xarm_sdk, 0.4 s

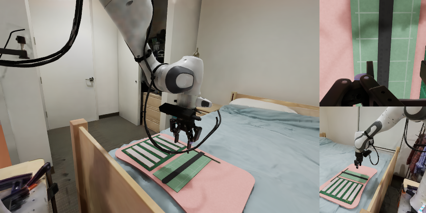R 593 -90 161, 0 0 -100, -11 99 0, 59. Camera 156 -421 458, 64 72 -26, 76 -65 7
arm.set_servo_cartesian([592.7, -89.5, 160.5, 179.9, 0.2, -173.9])
arm.set_gripper_position(571)

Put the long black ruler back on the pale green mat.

arm.set_servo_cartesian([592.7, -88.8, 159.1, 179.9, 0.1, -173.9])
arm.set_gripper_position(572)
